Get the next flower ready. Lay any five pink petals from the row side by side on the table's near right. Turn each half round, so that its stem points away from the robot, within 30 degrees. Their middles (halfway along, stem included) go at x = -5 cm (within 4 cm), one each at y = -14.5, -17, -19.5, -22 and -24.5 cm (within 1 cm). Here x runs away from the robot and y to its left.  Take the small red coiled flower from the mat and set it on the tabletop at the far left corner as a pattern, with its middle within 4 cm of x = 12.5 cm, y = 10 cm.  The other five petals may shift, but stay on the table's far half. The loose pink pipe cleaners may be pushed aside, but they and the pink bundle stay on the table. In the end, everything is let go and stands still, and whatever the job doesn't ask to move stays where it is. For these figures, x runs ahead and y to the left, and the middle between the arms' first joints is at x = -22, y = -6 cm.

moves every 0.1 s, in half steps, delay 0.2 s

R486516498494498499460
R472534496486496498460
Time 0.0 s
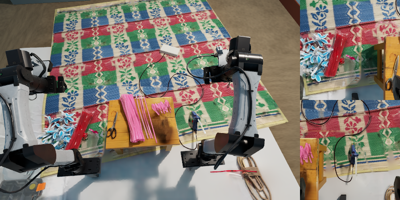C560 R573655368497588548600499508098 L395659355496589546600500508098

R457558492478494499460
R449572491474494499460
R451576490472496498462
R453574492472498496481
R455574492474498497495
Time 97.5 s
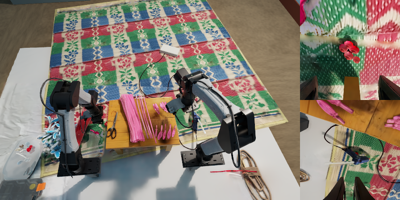C560 R542699349500600499458501591013 L417777369512599499486503599067

L518530504503498494500
L518530502501498494500
L518528500501498494500
L516522500501498494500
L514516500501500494500
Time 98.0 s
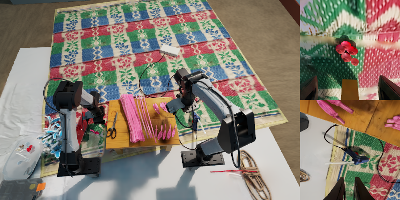C560 R542699349500600499458501591013 L418781370512599500485501599067

L512514500501500494500
L512514498499500494500
L512514498499500494500
L510512497
L508508497
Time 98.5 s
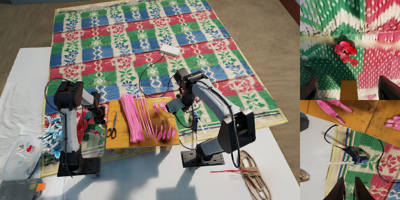C560 R542699349500600499458501591013 L419782371512599501485501599067

L504502501
hold
hold
hold
hold
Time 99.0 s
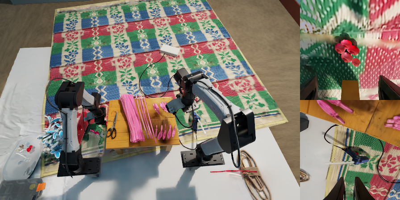C560 R542699349500600499458501591013 L420783370514599500485502599067

L496522499
L492540499
L490552497
L491546495
L492532503
L493522509
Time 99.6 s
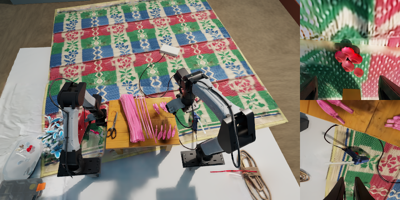C560 R542699349500600499458501591013 L420789369514599499485503599067

L492518511
L491518505
L492518501
L492518499
L492518501
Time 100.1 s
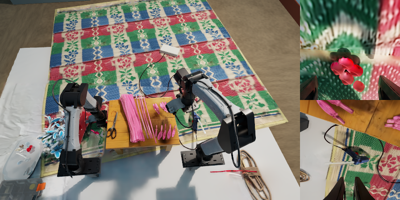C560 R542699349500600499458501591013 L420794370514599500485502599067

L492514501
L492508501
L492504499
L492502499
L492502499
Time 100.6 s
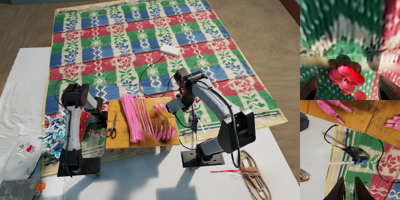C560 R542699349500600499458501591013 L420797370514599500485502599067

L492502499
L492502497
L494502497
hold
hold
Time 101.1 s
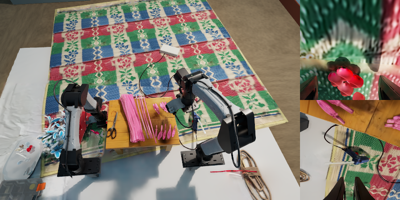C560 R542699349500600499458501591013 L419797370514599500485502599067

hold
hold
L500502498500500500495
L501506496500500500495
L501506496500500500491
L501504496500500500491
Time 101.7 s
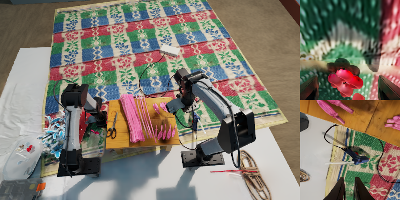C560 R542699349500600499458501591013 L419797370514599501486501599064

L500502498500500500491
L500500498500498500491
L500500498500500500491
L500500498500500500491
L501500496498500500491
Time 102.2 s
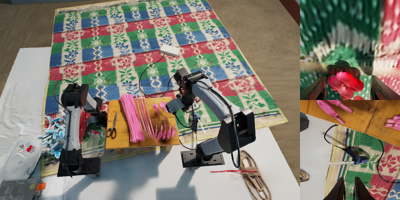C560 R542699349500600499458501591013 L419798370514599501486501599048

L501500496498500500491
L501500496498498500491
L501500496498500500491
L501500496498500500491
L501500496498500500495
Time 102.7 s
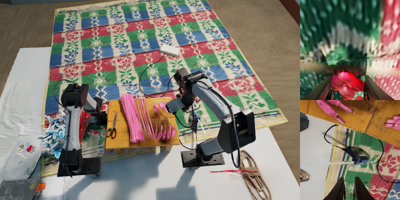C560 R542699349500600499458501591013 L419798370514599501486501599036

L501500496498500500495
L499484496498498500495
L496468497500500500506
L484422498
L473376508
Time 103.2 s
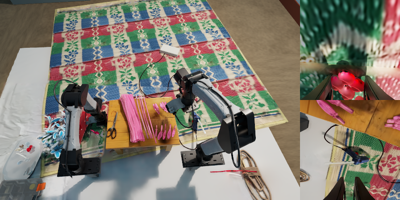C560 R542699349500600499458501591013 L419798369515599500486502599036

L474386527508500501500
L485424534510500501500
L498470516
L501492496
L502492500
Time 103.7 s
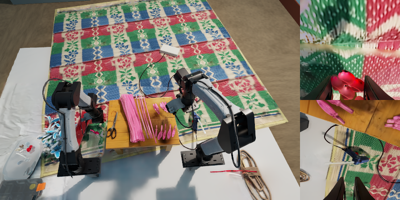C560 R542699349500600499458501591013 L415783370515599502484501599036

L501492504
L501492506
L499492508
L499492508
L499492508
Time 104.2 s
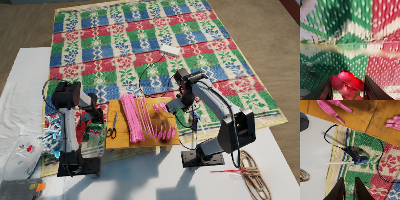C560 R542699349500600499458501591012 L415783368515599500484503599036

L499492508
L499492508
L499494506
L499498504
hold
